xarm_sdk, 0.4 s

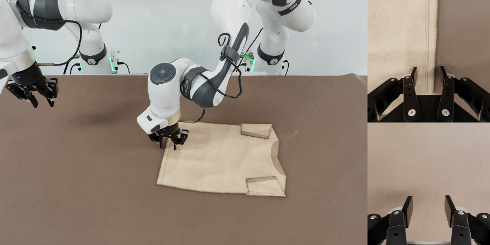R 466 -444 204, 0 1 -100, 4 -100 -1, 46. L 513 -64 24, 1 2 -100, -18 -98 -2, 47. Camera 1050 -41 877, -60 3 -80, 3 100 2
right.set_servo_cartesian([466.4, -444.1, 203.7, -179.7, 0.2, 2.1])
right.set_gripper_position(450)
left.set_servo_cartesian([513.4, -63.6, 24.0, -179.0, -0.5, -10.3])
left.set_gripper_position(453)

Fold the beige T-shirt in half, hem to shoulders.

right.set_servo_cartesian([466.4, -444.2, 203.6, -179.7, 0.2, 2.1])
right.set_gripper_position(447)
left.set_servo_cartesian([513.5, -67.8, 20.7, -179.7, 0.0, -10.9])
left.set_gripper_position(451)
